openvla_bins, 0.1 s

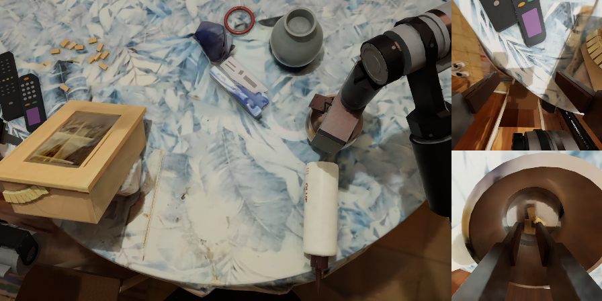R 205 -46 702, 9 20 98, 50 -86 12, 18. L -444 -19 706, 10 21 97, 99 4 -11, 74. Camera 743, -9 -19 -98

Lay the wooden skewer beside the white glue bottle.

127 127 120 128 128 128 61 128 128 128 128 128 128 255
